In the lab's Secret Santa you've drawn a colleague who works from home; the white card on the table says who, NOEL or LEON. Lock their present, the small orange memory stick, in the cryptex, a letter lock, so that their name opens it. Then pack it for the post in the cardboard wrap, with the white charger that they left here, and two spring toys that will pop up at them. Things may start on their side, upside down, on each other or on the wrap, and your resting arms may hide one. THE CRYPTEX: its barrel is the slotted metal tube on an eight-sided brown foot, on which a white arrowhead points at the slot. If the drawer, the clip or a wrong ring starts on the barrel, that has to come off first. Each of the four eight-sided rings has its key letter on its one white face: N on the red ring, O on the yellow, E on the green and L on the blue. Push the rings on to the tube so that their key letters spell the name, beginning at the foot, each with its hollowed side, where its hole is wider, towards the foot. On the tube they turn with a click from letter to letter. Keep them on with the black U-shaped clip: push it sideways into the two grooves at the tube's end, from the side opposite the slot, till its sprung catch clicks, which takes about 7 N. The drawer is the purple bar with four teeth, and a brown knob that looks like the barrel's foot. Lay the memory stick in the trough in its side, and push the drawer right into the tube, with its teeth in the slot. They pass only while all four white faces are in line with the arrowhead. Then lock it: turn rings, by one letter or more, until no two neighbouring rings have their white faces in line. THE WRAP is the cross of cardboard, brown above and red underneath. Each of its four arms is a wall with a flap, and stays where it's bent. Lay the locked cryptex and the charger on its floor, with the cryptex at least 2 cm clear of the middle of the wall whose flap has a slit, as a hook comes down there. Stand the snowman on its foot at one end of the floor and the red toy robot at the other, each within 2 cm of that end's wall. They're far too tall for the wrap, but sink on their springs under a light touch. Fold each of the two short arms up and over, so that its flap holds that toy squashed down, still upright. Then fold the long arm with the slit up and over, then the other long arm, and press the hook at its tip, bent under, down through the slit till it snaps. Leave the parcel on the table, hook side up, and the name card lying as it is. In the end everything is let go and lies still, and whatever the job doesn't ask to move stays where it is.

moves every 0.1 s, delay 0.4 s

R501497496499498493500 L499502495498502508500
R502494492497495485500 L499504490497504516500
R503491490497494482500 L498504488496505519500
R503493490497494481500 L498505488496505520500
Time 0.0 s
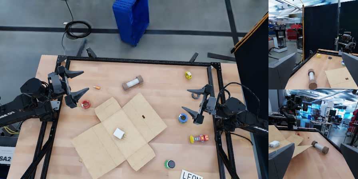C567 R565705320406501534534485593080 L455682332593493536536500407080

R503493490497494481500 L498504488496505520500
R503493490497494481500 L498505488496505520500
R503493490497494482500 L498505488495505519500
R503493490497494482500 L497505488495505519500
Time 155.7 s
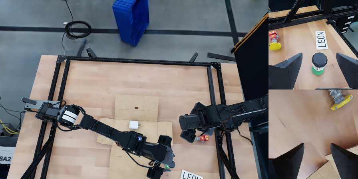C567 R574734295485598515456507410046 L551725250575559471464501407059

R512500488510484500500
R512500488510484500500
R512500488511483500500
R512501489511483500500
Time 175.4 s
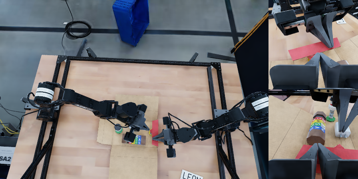C567 R530737278412547494493500600000 L525730288579553470463502407000

R502483500
R502486500
R501489500
R500491500
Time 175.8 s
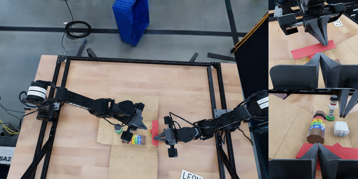C567 R532734278413549494493500600000 L523727288579554470463502407000

R500492500
R500492500
R500493500
R499492499
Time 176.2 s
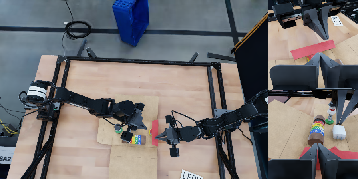C567 R533730278413549494493500600000 L523727288579554470463502407000

R500493500
R500495500
R499497500
R498497500
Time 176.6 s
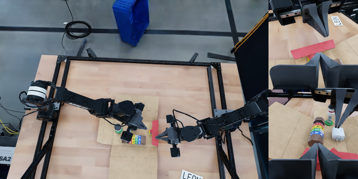C567 R533728278413549494493499600000 L523727288579554470463502407000

R499498500
R499498500
R499498500
R499498500
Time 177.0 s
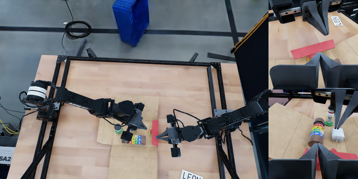C567 R533727278413548494493500600000 L523727288579554470463502407000

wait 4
L490489498500499501500
L481477497500497502500
L485482498500498502500
R485499504500498499500 L481494498500498502500
R471498507501496499500 L472500497
R465497509501495499500 L467500495500498501500
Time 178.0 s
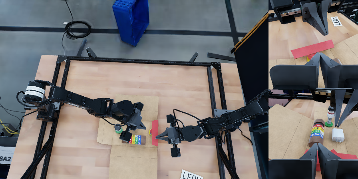C567 R533727278413548494493500600000 L519722288579554471465501406000

R466498508501495499500 L466500495500497501500
R465497509501495499500 L465501495500497502500
R466497509501495499500 L465501496
R466497509501494498500 L465501496500498502500
